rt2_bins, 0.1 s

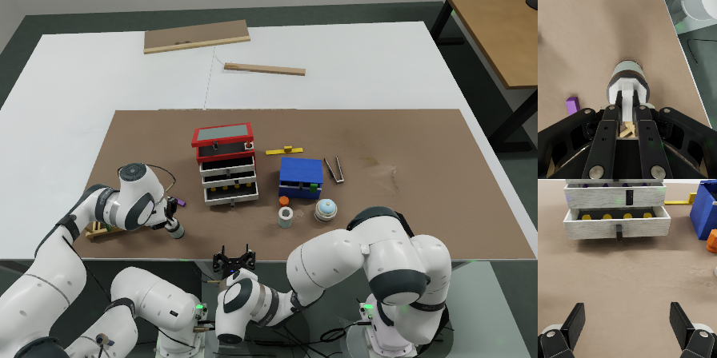R 199 176 74, 89 4 -46, 5 -100 1, 83. L 282 420 115, 0 0 -100, -87 49 0, 13. Camera -143 49 1130, 51 0 -86, 0 -100 -1

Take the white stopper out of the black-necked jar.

0 128 128 128 128 128 128 11 128 127 134 128 128 128 255
